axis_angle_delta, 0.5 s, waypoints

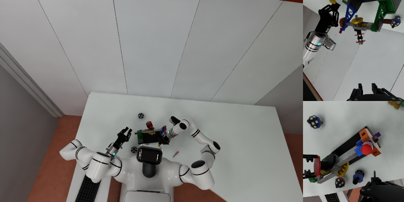R 256 -61 127, -12 40 -91, -38 -86 -33, 4. L 261 159 319, 86 -49 12, 49 77 -41, 27. Camera -161 6 1423, 51 2 -86, 8 -100 3

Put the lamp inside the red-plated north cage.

right position: 2.2 8.7 8.6; rotation: 0.41 0.59 -0.70 31.9; gripper: 0.0
left rotation: -0.61 0.74 0.29 0.1; gripper: 2.7
